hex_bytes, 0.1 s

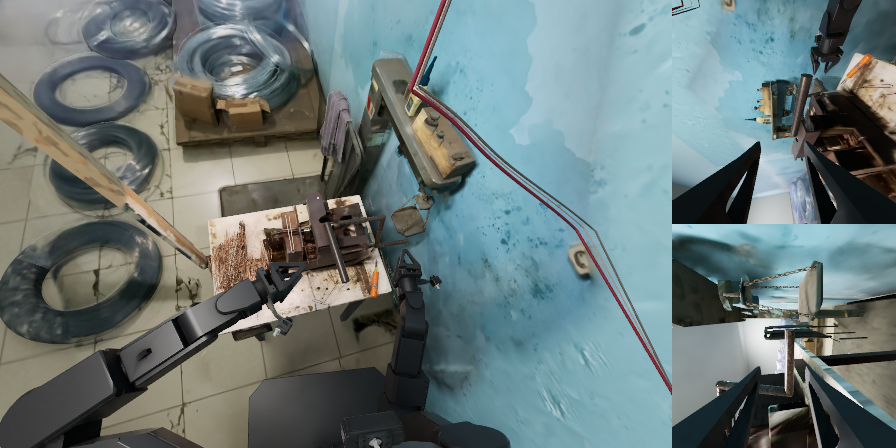R 334 891 356, 0 15 99, 3 99 -15, 49. L -4 669 217, 82 15 55, -12 99 -10, 49. Base. Camera 982, 11 88 46, 99 -12 0

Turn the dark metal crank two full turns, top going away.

8008008008008008008098117E280F80B80F809802800800800
